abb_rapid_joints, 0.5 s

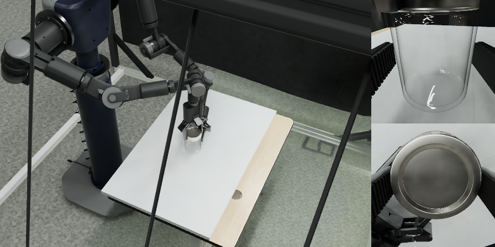R joints -26 103 42 -35 38 93 67, 552 -37 90, 0 0 -100, -50 -87 0, 71. L joints -106 -98 106 -56 -93 55 108, 550 -27 51, 29 -95 -8, -96 -29 -1, 71. Camera 1166 -1323 1587, -32 63 -71, 89 45 0
T_ROB_R: MoveAbsJ [-25.7,103.1,41.5,-35.4,37.9,92.6,67.1], vmax, fine, tool0;
T_ROB_R: g_MoveTo 71.4;
T_ROB_L: MoveAbsJ [-105.7,-98.1,106.3,-56.3,-93.0,54.5,107.9], vmax, fine, tool0;
T_ROB_L: g_MoveTo 71.4;

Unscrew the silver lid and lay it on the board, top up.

T_ROB_R: MoveAbsJ [-23.8,103.2,38.0,-33.7,41.8,91.7,25.5], vmax, fine, tool0;
T_ROB_R: g_MoveTo 30.3;
T_ROB_L: MoveAbsJ [-105.7,-98.0,106.3,-56.3,-92.9,54.5,107.5], vmax, fine, tool0;
T_ROB_L: g_MoveTo 31.2;
